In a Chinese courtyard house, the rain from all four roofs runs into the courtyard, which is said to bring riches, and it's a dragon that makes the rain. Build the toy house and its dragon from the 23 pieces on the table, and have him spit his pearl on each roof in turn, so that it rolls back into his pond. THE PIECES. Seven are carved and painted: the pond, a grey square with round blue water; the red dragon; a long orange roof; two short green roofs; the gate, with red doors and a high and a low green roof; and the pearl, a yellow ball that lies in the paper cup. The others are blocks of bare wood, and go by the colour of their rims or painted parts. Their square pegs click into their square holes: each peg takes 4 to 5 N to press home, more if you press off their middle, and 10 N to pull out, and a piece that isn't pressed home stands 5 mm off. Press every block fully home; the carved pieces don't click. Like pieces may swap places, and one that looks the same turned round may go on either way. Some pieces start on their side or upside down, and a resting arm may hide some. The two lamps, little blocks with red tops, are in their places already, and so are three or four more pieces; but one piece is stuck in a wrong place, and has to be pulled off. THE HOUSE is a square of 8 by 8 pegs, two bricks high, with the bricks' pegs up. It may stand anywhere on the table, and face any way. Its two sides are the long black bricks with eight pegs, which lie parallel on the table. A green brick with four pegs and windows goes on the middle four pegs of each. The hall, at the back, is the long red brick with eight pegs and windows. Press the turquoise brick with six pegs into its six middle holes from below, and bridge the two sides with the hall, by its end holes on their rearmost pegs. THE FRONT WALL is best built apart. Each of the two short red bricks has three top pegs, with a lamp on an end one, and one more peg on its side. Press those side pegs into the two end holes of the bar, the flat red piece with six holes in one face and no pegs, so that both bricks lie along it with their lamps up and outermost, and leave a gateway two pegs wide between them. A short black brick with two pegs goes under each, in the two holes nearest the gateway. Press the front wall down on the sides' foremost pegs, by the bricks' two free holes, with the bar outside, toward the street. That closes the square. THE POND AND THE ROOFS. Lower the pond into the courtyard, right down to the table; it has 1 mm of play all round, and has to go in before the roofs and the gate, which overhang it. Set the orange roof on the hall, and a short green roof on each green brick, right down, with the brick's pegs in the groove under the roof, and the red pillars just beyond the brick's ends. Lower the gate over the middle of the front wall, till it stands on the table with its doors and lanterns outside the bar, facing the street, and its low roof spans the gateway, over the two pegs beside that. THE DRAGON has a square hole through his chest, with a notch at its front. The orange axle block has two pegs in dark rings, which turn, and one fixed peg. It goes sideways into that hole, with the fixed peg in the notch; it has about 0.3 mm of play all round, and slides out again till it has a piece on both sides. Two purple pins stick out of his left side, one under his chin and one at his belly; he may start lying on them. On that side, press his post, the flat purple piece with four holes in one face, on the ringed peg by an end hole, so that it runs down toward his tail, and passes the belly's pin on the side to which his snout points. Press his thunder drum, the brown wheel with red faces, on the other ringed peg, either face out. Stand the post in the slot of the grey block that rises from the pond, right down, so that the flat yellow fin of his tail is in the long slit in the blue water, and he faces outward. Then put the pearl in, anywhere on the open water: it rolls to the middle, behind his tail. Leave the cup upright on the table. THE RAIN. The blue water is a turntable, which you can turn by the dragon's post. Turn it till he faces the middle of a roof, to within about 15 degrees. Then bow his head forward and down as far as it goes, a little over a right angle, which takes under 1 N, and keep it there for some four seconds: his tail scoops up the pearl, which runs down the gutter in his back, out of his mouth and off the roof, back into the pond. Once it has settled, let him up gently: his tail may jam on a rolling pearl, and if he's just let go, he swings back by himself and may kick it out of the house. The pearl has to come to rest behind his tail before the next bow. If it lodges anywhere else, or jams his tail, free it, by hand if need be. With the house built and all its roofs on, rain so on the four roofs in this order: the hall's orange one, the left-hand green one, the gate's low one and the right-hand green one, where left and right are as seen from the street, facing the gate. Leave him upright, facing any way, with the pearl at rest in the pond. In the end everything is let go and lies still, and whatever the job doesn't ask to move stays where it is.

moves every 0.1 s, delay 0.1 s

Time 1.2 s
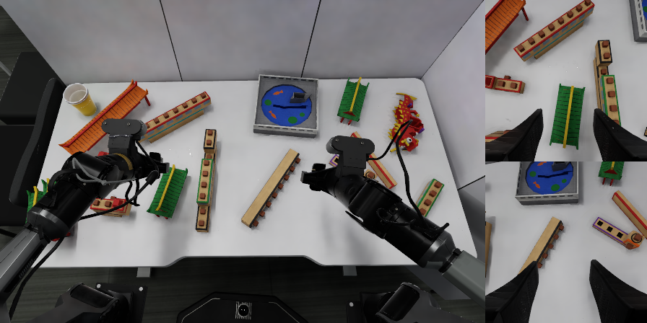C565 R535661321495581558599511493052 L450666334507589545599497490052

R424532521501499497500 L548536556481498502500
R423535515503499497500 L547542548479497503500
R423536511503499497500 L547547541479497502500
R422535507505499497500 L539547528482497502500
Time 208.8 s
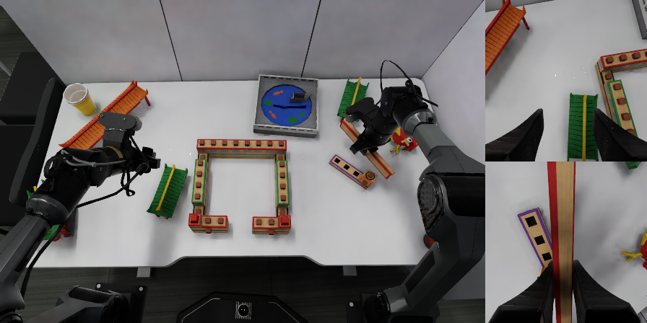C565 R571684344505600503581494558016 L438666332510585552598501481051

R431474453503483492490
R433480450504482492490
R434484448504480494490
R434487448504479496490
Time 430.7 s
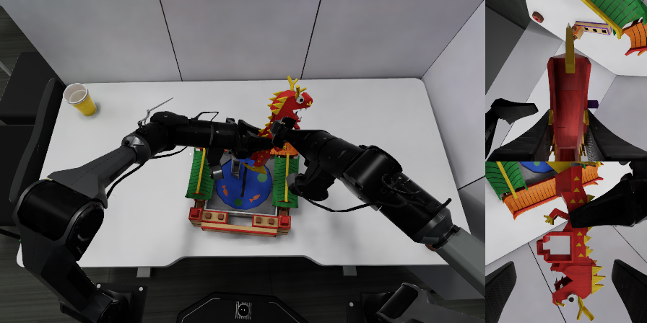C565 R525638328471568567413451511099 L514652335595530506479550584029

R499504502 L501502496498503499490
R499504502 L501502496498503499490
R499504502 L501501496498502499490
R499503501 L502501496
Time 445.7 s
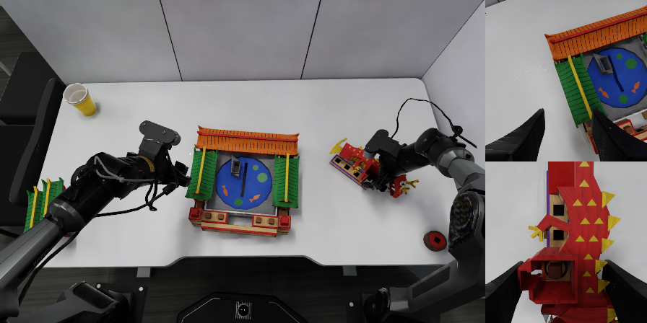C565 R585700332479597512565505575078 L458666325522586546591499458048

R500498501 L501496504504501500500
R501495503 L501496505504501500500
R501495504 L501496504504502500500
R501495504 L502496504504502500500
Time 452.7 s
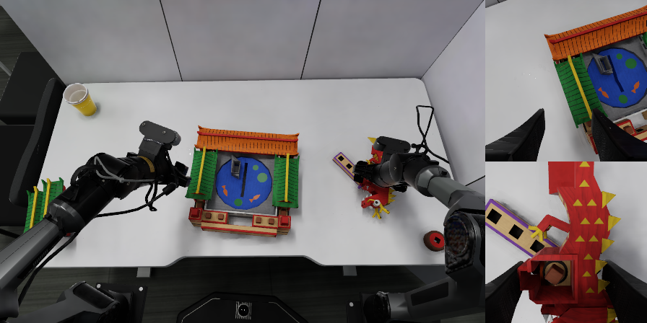C565 R586701331505596527596503473078 L458666325522586546591499458048

R500515494 L501496504504502500500
R500515494 L501496505504502500500
R500515492497500500490 L501496505504502500500
R500514489496501500490 L501496504504501500500
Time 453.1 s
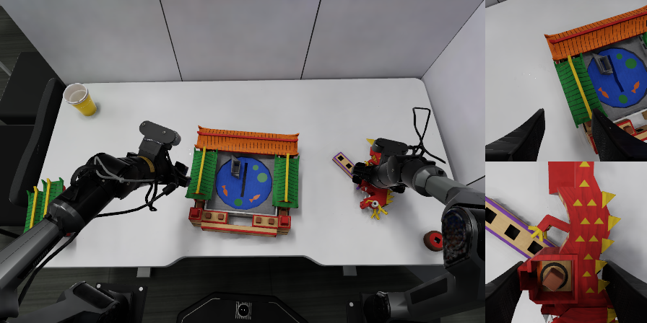C565 R586704331505596527596502474078 L458666325522586546591499458048

R500513488495501500490 L502496504503501500500
R499513486494501501490 L502496504503501500500
R499513485493500501490 L501496504503501500500
R499513485493500501490 L501496505504501500500
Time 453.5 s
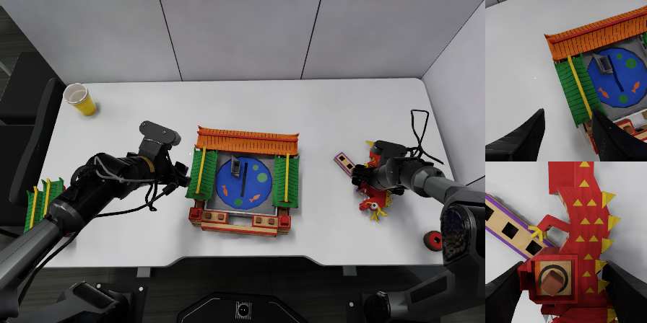C565 R586705330505596526596502473078 L458666325522586546591499458048

R499514484492500501490 L501496505504501500500
R499515482492501501490 L501496504503501500500
R499516480491501501490 L501496504503501500500
R500500500500500500490 L501496505503501500500
L501496505504501500500
R500502498 L501496505504501500500
R500502498 L501496505504501500500
R500502498499500500522 L501496504503501500500
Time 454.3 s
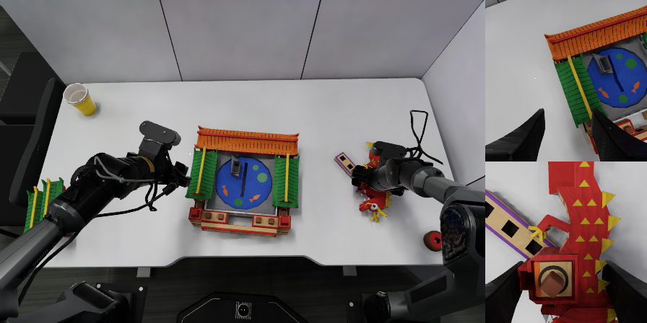C565 R586705330505597526596502474078 L458666325522586546591499458048

R500502498499500500522 L501496504503501500500
R500502498499500500518 L501497504503501500500
R500502497 L501497504503501500500
R500502497 L501497504503501500500
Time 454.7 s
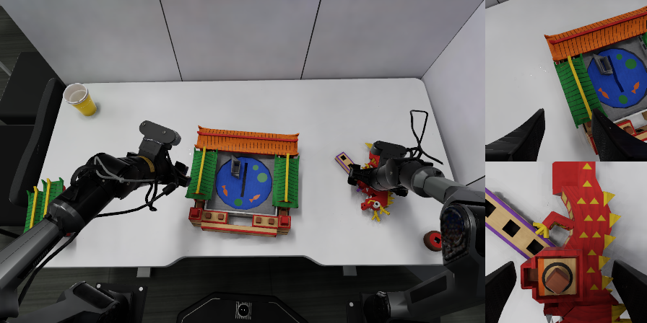C565 R586705330505596526596502474099 L458666325523586546591499458048

R500502497 L501497504503501500500
R500502497 L501497503503501500500
R500502497 L501498502
R500502497 L501498502
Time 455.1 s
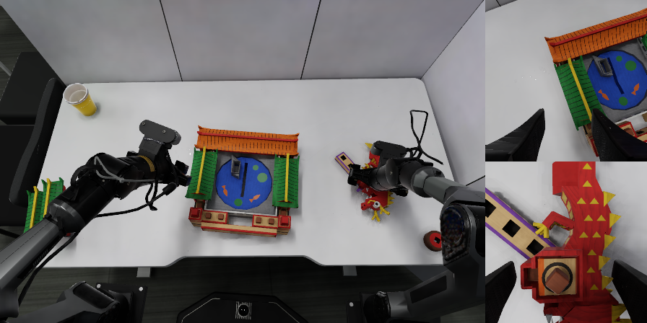C565 R586705330505596526596502474099 L459665326523585547591499457048

R500502498 L500498501
R500502498 L501498501
R499493495 L501498501
R499485493
R500473490498502501500
R500466487498504501500 L501499501
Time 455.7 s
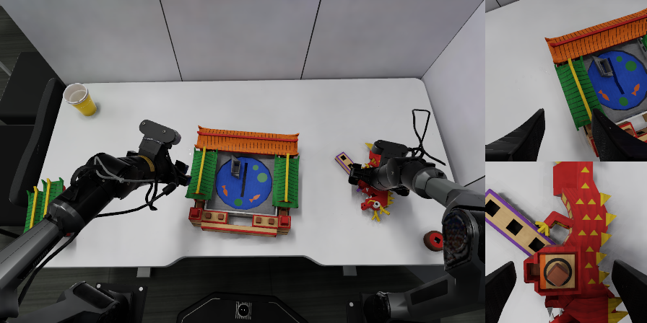C565 R586699329506596526596502473099 L459665326523585548590500457048

R507469486496515505500
R515476484494526508500
R522484483492538512500
R526488481491545514500
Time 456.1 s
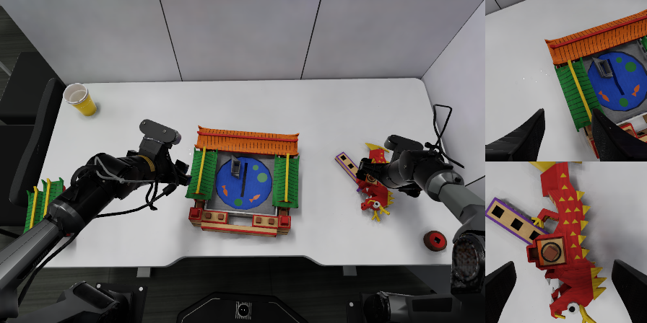C565 R590692325505597522588506454099 L459665326523585548590500457048

R529492479491548515500
R531494477491549515500
R535498472491549515500
R538502468491549516500
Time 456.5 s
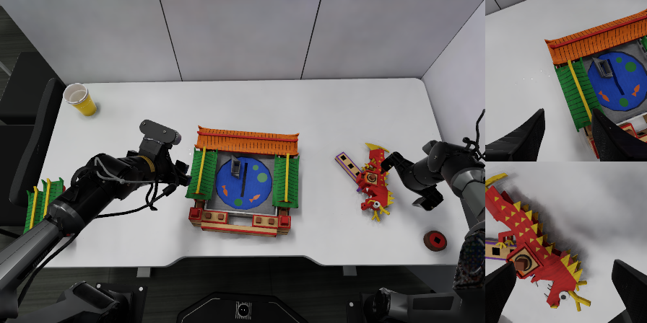C565 R603689318500599513544512411099 L459665326523584548590500457048

R542507459491549517500
R544511453491548517500
R542514447493548518500
R539515444495547518500
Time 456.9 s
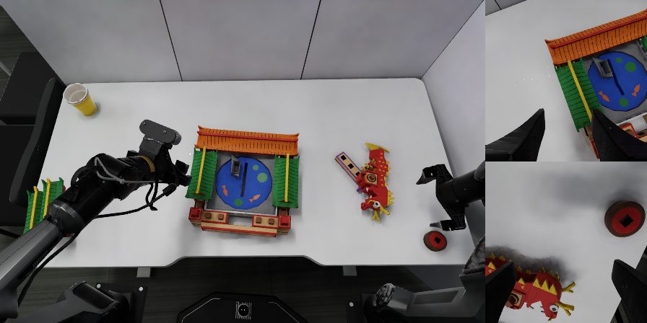C565 R620691303490599509489508401099 L459665326523584548590500457048

R529517449497541516500
R518520455497535516500
R505521469498524513500
R497520482499515510500
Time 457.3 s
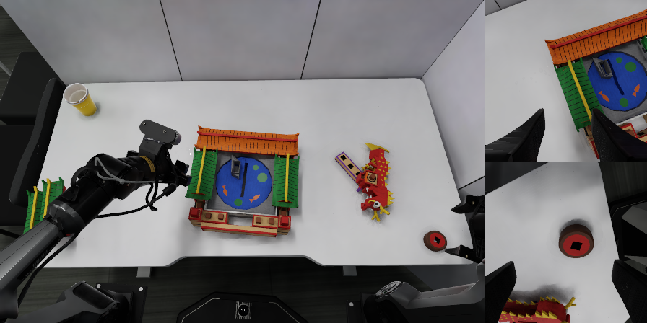C565 R628696290483598513456504410099 L459665326523584548590500457048

R493514491499508507500
R495509496500504504500
R496505498500503503500
R497505498500502502500
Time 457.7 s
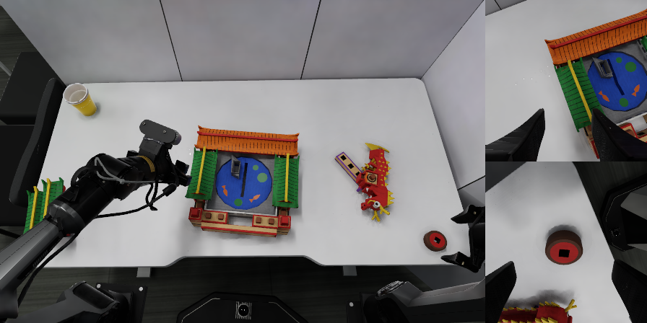C565 R626698288479597513451501413099 L459665326523584548590500457048

R496504498500502503500
R496504498500502503500
R496504498500502503500
R496504499500502503500
R496504499500502503500
R496504498499502502500
R496504498499502502500
R496504498500502502500
R496504499500501503500
R496504499
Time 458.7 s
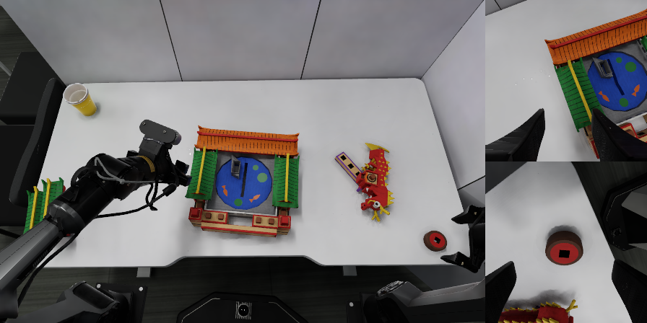C565 R626698288479597513451501413099 L459665326523584548590500457048

R496504498
R497504499
R497504499
R497504499
R497504499
R497504499
R497503499
R498502499
R498501499
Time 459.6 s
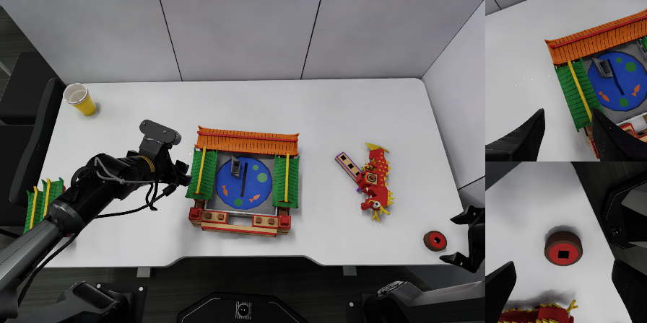C565 R626699288478597514450501414099 L459665326523584548590500457048

hold
hold
R498507500500500500473
R497512500500500500473
R495517501500499500485
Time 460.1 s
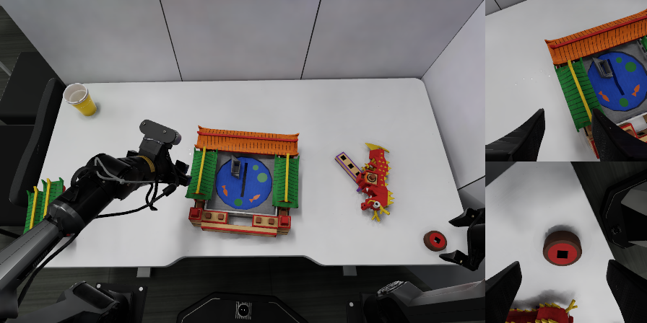C565 R625700288477596513450500414074 L459665326523584548590500457048

R495518503
R495518503
R495518504
R495517503
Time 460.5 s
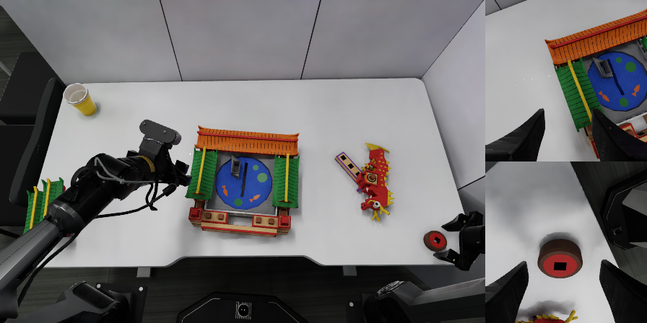C565 R624706288478597513449500414073 L459665326523584548590500457048

R495516503
R497510503
R498505502
R498501502
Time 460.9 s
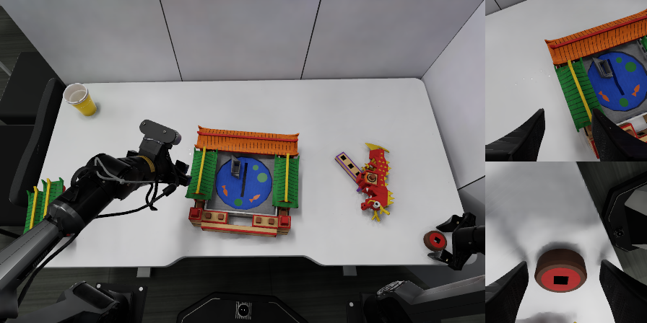C565 R624710289479597514449501414073 L459665326523584548590500457048

R498500501
R497500501
R498500501
R498500501
R498500501
R498500501
R498500501
R498500501
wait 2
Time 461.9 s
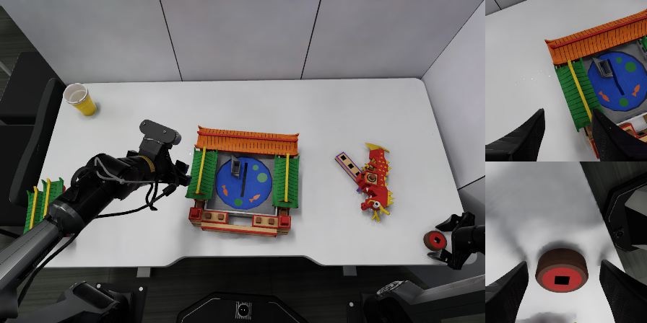C565 R624710289478597514450501413073 L459665326523584548590500457048

hold
R500500502
R500500502
hold
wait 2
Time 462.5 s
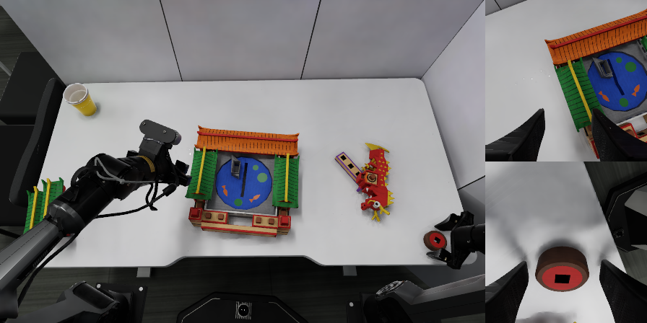C565 R624710289478597514450501413073 L459665326523584548590500457048

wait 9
R500499500500500500460
R500500500500500500460
R500500500500500500460
R500500500500500500460
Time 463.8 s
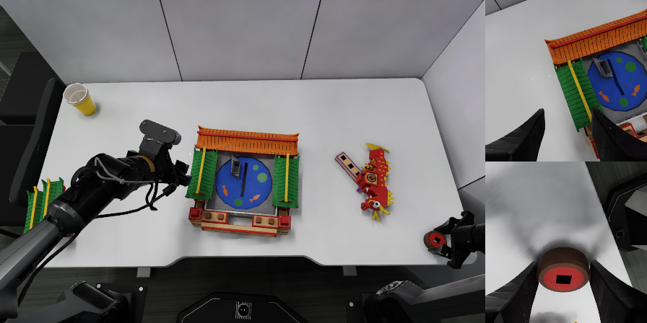C565 R624710289478597514450501413051 L459665326523584548590500457048

R500500500500500500460
R500500500500500500460
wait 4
R499489502
R499479504501501500490
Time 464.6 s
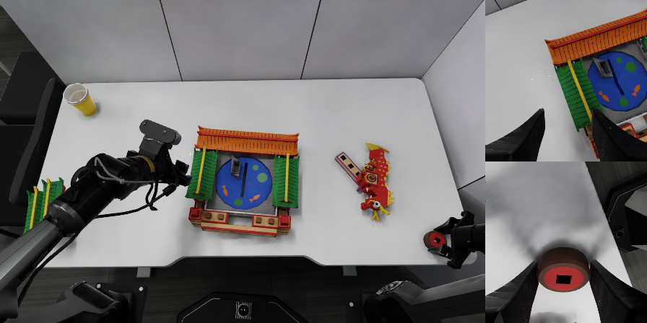C565 R624710290478597514450501413051 L459665326523584548590500457048

R490465525500503501490
R480456544498505501490
R465457559497508502490
R454462563496510503490
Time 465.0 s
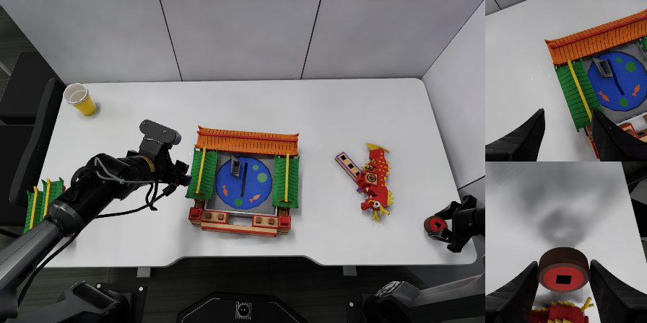C565 R619699303478596515446500416051 L459665326523584548590500457048

R442469559496510504490
R435473555495511504490
R435479545496510504490
R437484537496509504490
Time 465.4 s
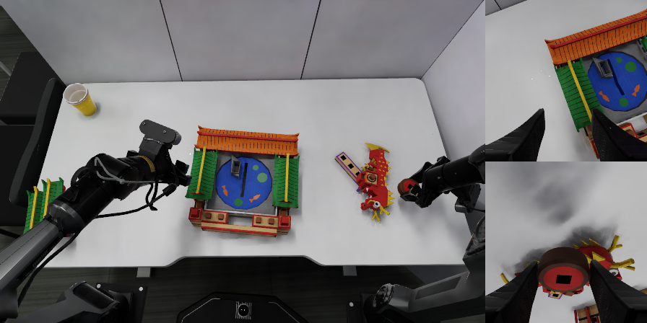C565 R599690323476596513438495422051 L459665326523584548590500457048

R452495524496507503490
R464502514497505502490
R481510506498503502490
R493513503
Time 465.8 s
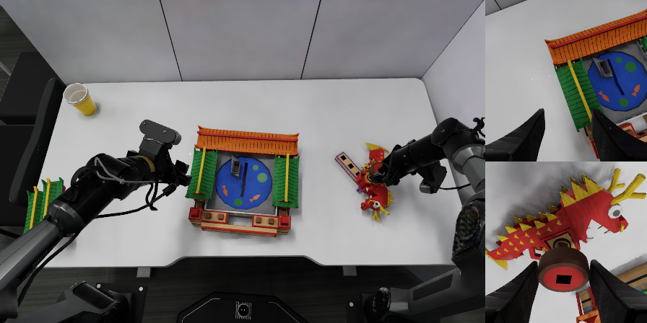C565 R585689330474596510434490425051 L459665326523584548590500457048

R499510501
R500507500
R501503499
R501502498
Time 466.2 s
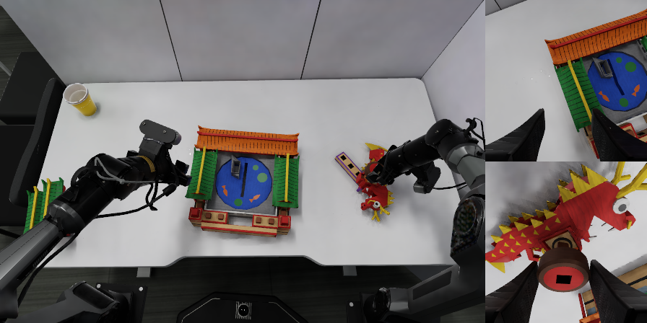C565 R585691331474596511433491426051 L459665326523584548590500457048

R501502498
R501502498
R501502498
R501502498
R501502498
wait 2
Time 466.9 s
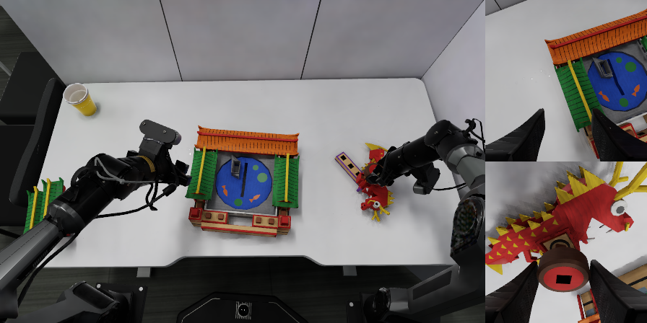C565 R585692330474596510433490426051 L459665326523584548590500457048

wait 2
R502500500
R503500500
R504500500500501500490
R505501500
R504501501
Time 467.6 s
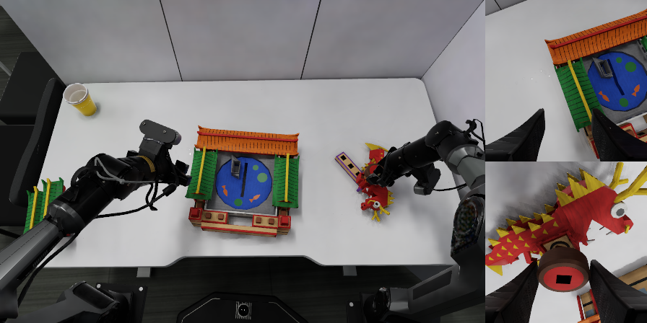C565 R586692330474596511433490426051 L459665326523584548590500457048

R503501501
hold
hold
hold
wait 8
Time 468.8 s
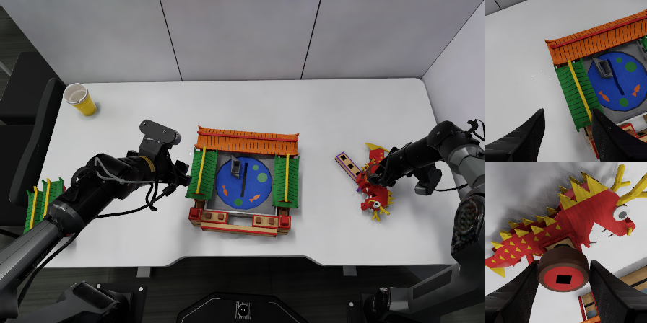C565 R586693330473596510433489427051 L459665326523584548590500457048

hold
R500502500499501501490
R499504500
R499505500
R499505500
R499508496499500500490
R499510493497499500490
